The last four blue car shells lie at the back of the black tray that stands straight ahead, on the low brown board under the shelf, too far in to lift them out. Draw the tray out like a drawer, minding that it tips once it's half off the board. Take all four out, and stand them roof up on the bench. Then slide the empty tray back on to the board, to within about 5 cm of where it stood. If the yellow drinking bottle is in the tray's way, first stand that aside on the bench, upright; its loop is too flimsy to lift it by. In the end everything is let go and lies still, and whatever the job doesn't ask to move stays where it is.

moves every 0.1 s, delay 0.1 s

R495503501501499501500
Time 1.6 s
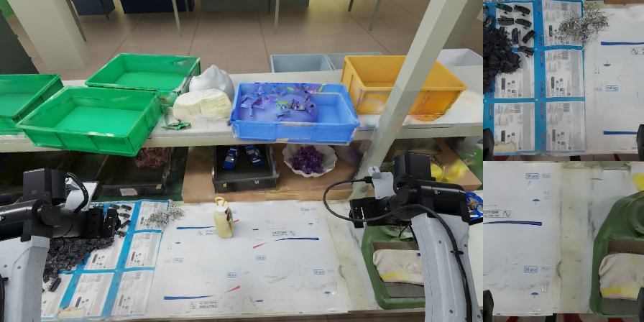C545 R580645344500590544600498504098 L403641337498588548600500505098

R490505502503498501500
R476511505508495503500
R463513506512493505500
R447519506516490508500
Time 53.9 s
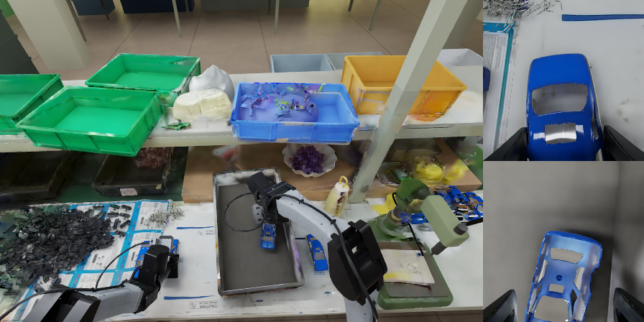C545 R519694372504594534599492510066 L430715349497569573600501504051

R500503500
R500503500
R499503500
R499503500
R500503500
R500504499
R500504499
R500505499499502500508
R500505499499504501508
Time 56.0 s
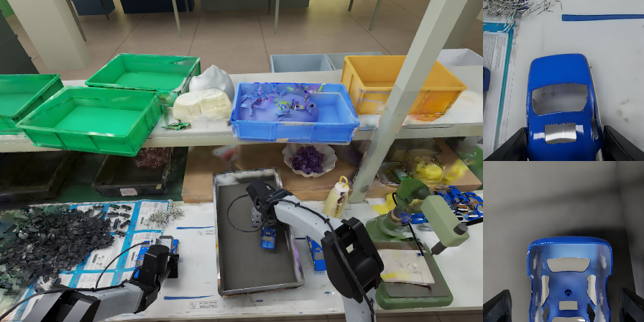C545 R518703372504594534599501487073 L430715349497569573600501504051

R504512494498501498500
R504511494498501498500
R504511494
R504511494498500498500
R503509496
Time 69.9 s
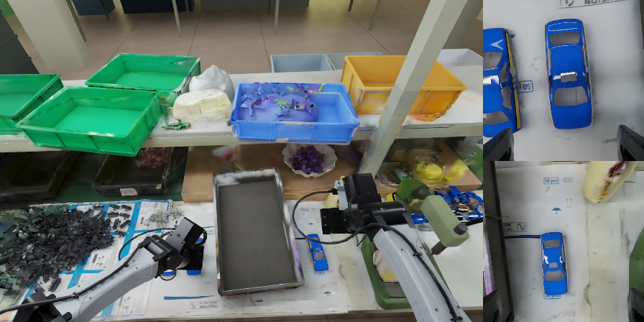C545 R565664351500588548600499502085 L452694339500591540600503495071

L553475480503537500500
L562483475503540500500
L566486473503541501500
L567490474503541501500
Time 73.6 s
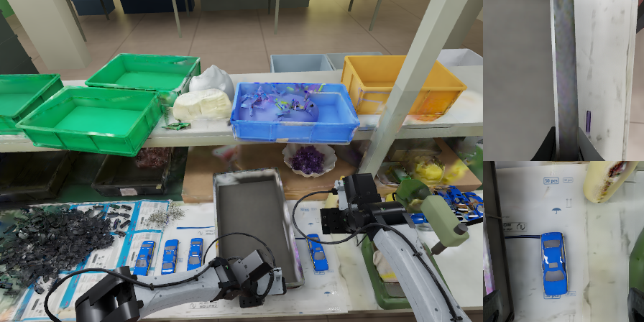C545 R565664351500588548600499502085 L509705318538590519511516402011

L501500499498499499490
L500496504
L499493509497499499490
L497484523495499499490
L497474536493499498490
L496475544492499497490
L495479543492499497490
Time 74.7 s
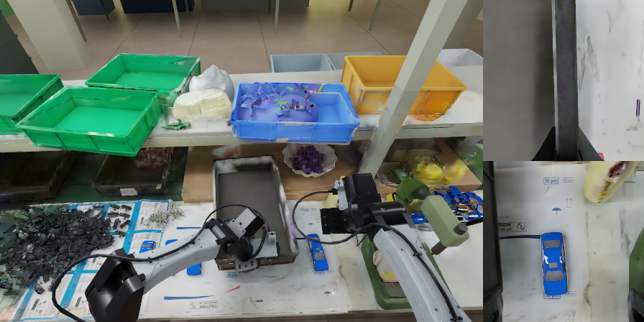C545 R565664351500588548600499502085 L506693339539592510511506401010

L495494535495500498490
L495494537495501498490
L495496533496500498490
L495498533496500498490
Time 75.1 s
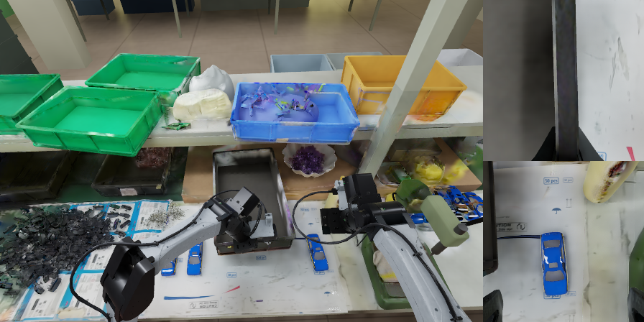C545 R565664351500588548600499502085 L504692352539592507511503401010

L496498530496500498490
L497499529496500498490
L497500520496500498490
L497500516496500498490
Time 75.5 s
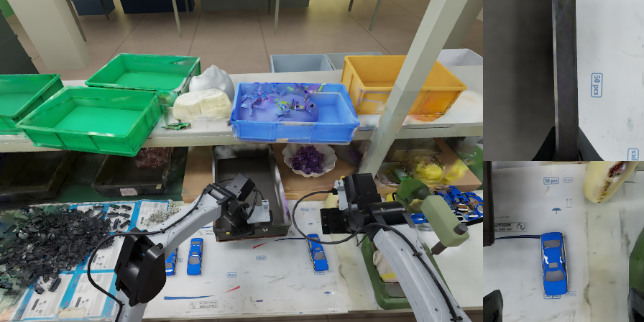C545 R565664351500588548600499502085 L503691361539592507510503401010

L498501513496499498490
L498502513496499498490
L498502512496499498490
L498501509496499498490
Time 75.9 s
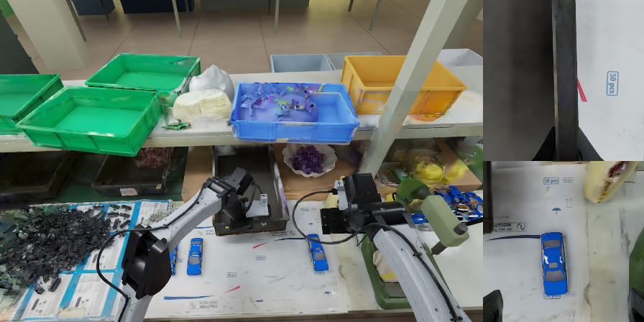C545 R565664351500588548600499502085 L502691366539592506509503400010

L498502508496499498490
L498502508496499498490
L499502508496499498490
L499502507496498498490
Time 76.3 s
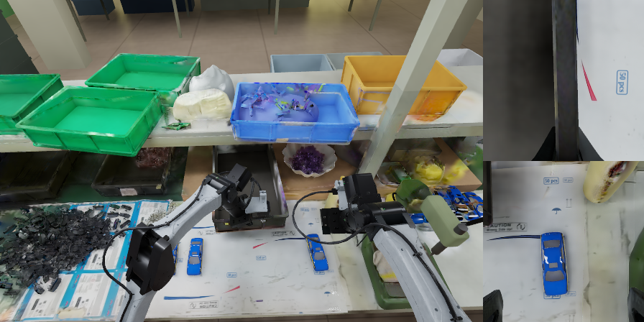C545 R565664351500588548600499502085 L501691369539592506509503400010

L499502503496498498490
L499501500496498498490
L499501500495498498490
L499501500495498498490
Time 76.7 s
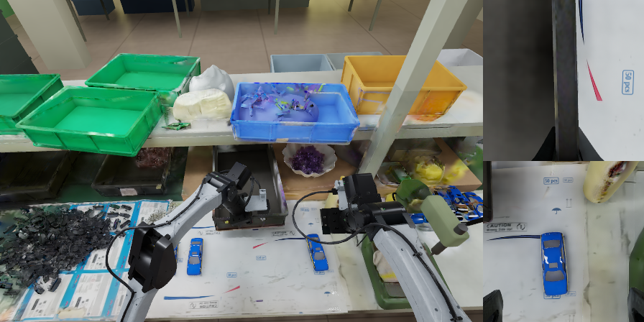C545 R565664351500588548600499502085 L501691370539592506509503400010

L499501499496498498490
L499502499496499498490
L500502498496498499490
L500502498496498499490
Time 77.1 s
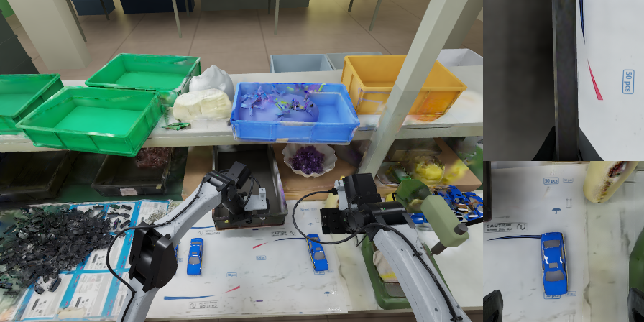C545 R565664351500588548600499502085 L501691371540592506509503400010

L501503497496498499490
L501503497496498499490
L501503497496499499490
L501503497497499499490
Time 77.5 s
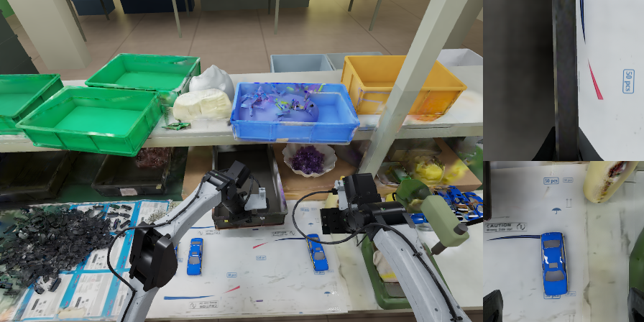C545 R565664351500588548600499502085 L501691371540592506509502400010

L501503497497499499490
L501503497497499499490
L501503497497499499538
L501503497497499499538
L500500501503501501525
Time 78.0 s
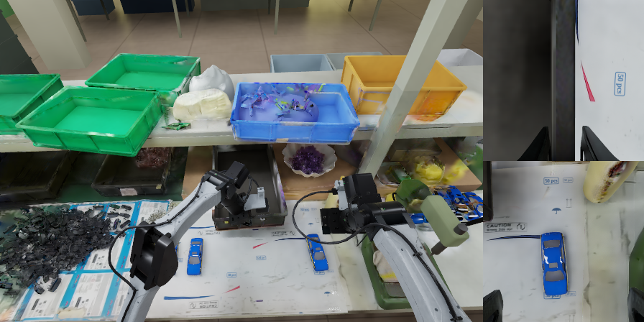C545 R565664351500588548600499502085 L501694368543590496515488402046

L500491506511505503500
L499488509513506504500
L497487509513505504500
L496486515516505504500
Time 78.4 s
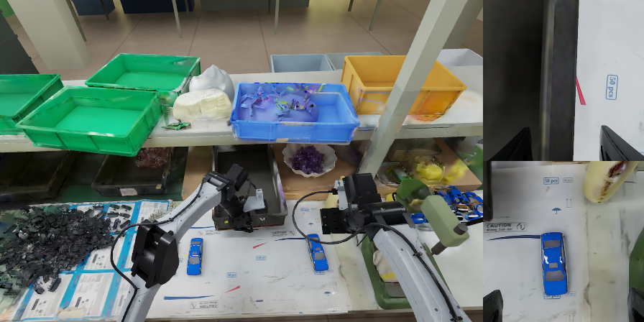C545 R565664351500588548600499502085 L501695368543590496514488402047

L496484520518504504500
L493485526521503505500
L492489532524502506500
L489492534525501507500
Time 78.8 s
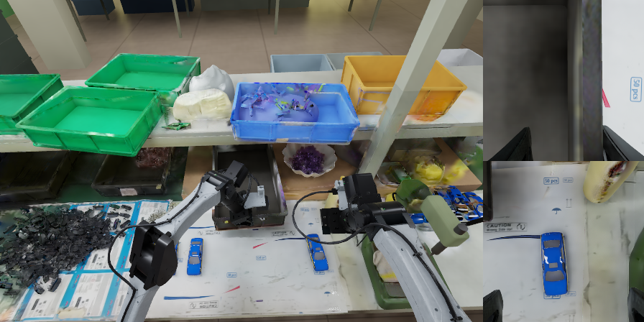C545 R565664351500588548600499502085 L502692374544589509511505401047

L487494534525499508500
L484493539527498508500
L482492541527497509500
L480492542527496509500
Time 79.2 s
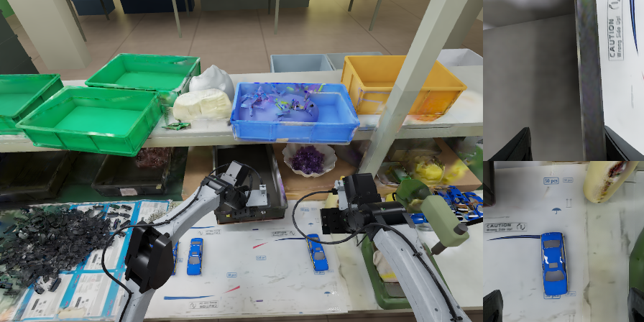C545 R565664351500588548600499502085 L504691385545584531508531405047

L478491544527495509500
L476492545527495509500
L475492545526494509500
L472492547526493509500
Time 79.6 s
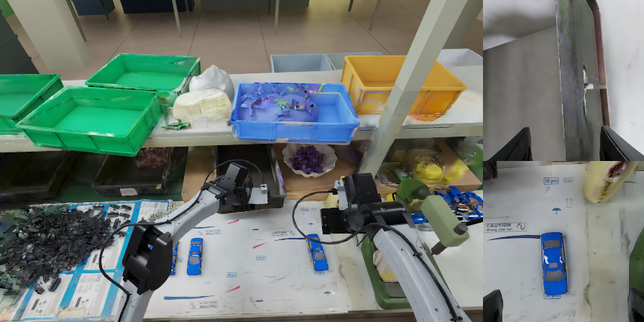C545 R565664351500588548600499502085 L504690394545574550507553415047

L472492548526493509500
L472494551524493509500
L472500553522493509500
L475510541514493509500
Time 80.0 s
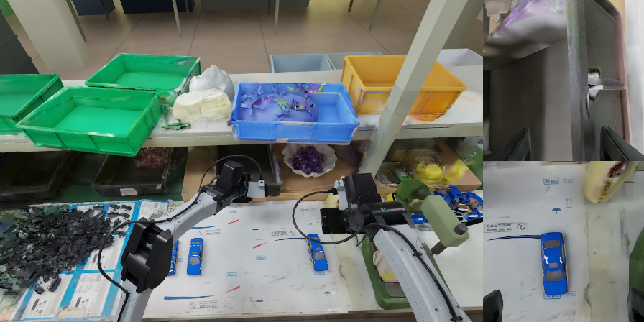C545 R565664351500588548600499502085 L502683409544556571507576436047

L478515527507493509500
L483511518503493507500
L486499503503493505500
L486491489503493504500
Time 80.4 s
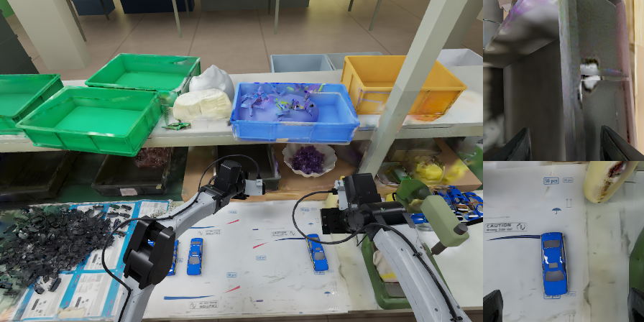C545 R565664351500588548600499502085 L500685412542554573505579439047

L486483475502493504500
L489469467503494503500
L495459465504495501500
L496461464504495500500
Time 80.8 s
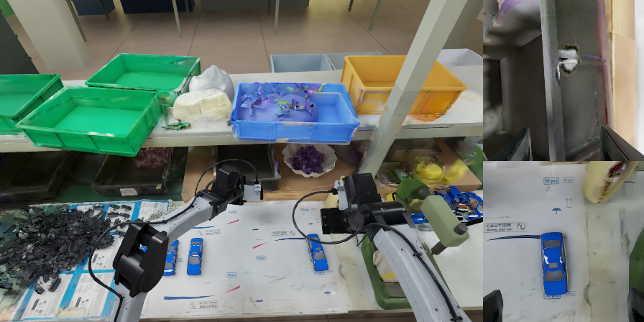C545 R565664351500588548600499502085 L498680402539555574503579439047

L493478478502494501500
L490493491500494502500
L489503500499494502500
L489505502499494502500
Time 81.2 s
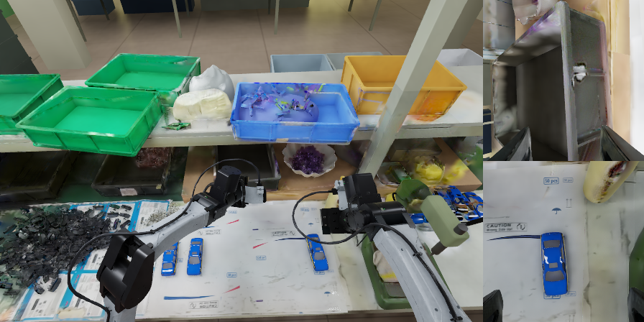C545 R565664351500588548600499502085 L499673396540553575504581441047

L490503502500494502500
L490502503500494502500
L492501502500495502500
L495499502501497501500
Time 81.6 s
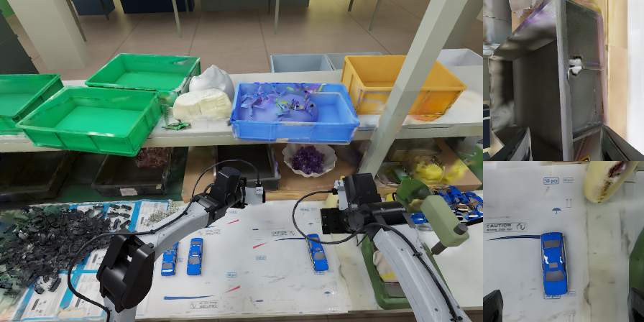C545 R565664351500588548600499502085 L497675396536554576505580440047

L497498501
hold
L500497500
L501496500
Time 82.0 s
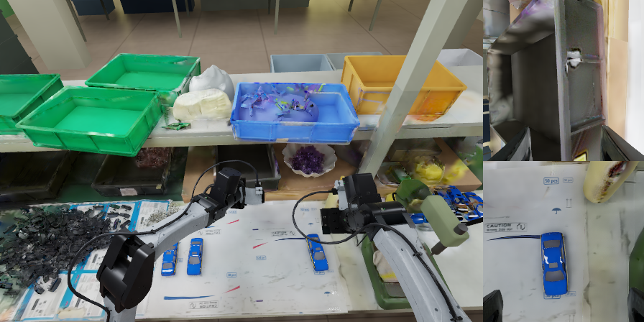C545 R565664351500588548600499502085 L496675396534555576505580440047

L501496500
L501497500
hold
hold
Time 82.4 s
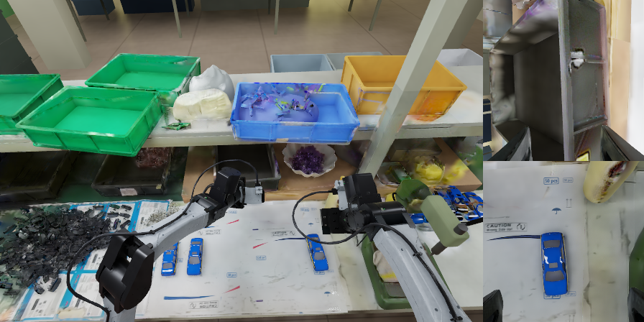C545 R565664351500588548600499502085 L496674396534554577505581441047

hold
hold
hold
hold
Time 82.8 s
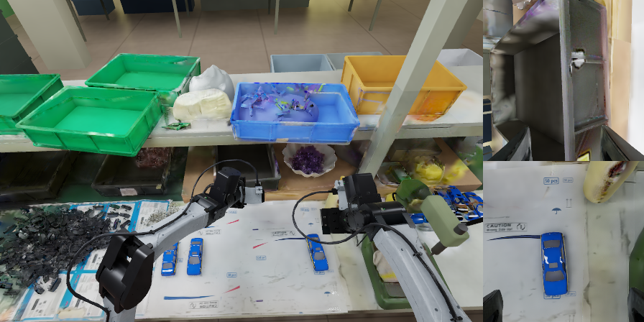C545 R565664351500588548600499502085 L496674396534554577505581441047

hold
hold
hold
hold
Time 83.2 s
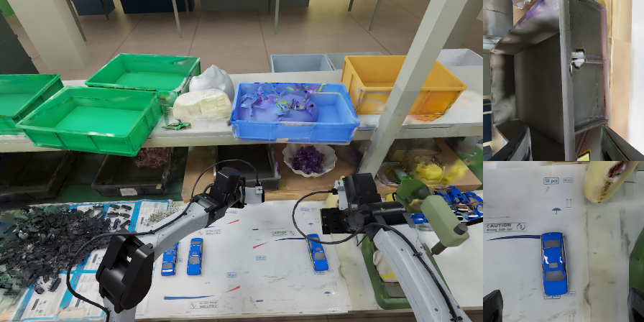C545 R565664351500588548600499502085 L496674396534554577505581441047

hold
hold
hold
hold
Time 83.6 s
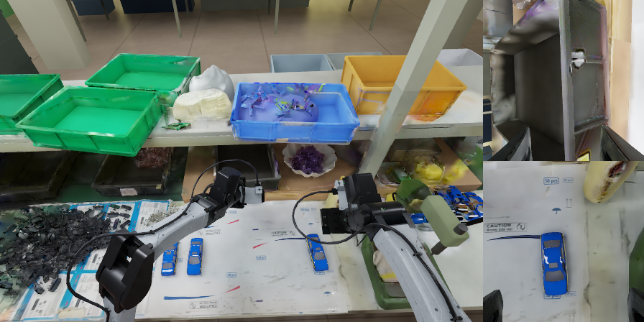C545 R565664351500588548600499502085 L496674396534554577505581441047

done
